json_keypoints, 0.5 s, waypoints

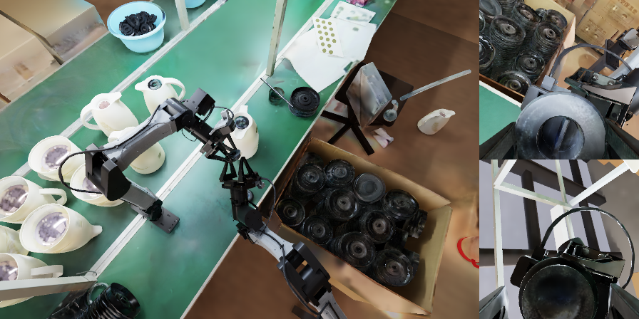R 270 186 244, 69 53 49, -10 74 -66, 68. L 277 207 265, 3 -89 -45, -84 -26 47, 58. Camera -5 2 959, 36 22 -90, 53 -85 0
{"right": {"points": [187.9, 121.9, 184.4, 274.9, 152.8, 272.7, 266.1, 218.4, 214.6]}, "left": {"points": [273.4, 314.4, 318.5, 243.5, 197.1, 282.8, 309.5, 217.4, 246.2]}}

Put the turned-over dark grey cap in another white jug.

{"right": {"points": [180.7, 87.3, 192.3, 260.8, 153.2, 267.3, 265.1, 183.0, 183.8]}, "left": {"points": [260.4, 375.7, 348.4, 273.0, 267.5, 294.6, 301.8, 286.1, 277.5]}}
